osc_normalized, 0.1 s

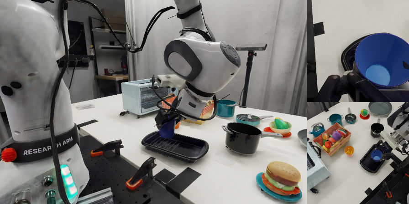R 372 -6 104, 9 67 -73, 98 -21 -6, 71. Camera -58 -401 351, 66 71 -26, 73 -69 -3

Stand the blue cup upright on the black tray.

[0.008, 0.019, -0.024, 0.019, -0.010, 0.006, 0.30]
